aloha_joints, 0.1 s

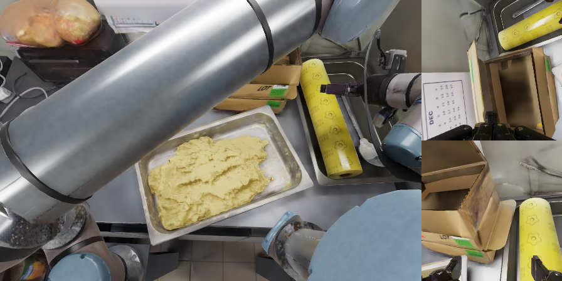R joints 49 -99 131 -139 -47 139, 521 -330 234, 60 37 -71, 23 -93 -29, 87. L joints 38 -77 68 -109 -68 -125, 607 -108 479, 56 -10 -82, -81 16 -57, 1. Camera 81 2 769, 43 4 -90, 4 -100 -3
[0.664, -1.341, 1.193, -1.901, -1.193, -2.184, 0.01, 0.853, -1.726, 2.290, -2.434, -0.826, 2.418, 1.00]

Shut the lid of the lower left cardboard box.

[0.686, -1.305, 1.145, -1.895, -1.204, -2.163, 0.00, 0.853, -1.726, 2.290, -2.434, -0.826, 2.418, 1.00]
